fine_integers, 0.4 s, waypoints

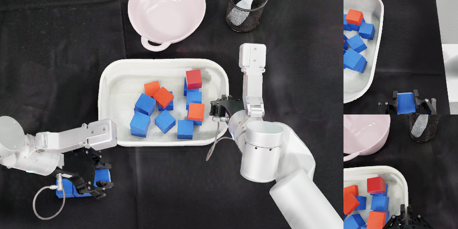R 505 -114 64, 65 8 -76, -4 -99 -14, 4. L 362 135 75, -3 -60 -80, -99 -9 10, 29. Camera 91 22 1110, 35 -2 -94, -6 -100 0
50474,-11378,6409,-28315,1337,-10393,404,36236,13521,7456,19403,-17166,5387,2946

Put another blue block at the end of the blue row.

50496,-11393,6344,-28343,1319,-10382,0,35744,13867,5296,18660,-17839,5091,0
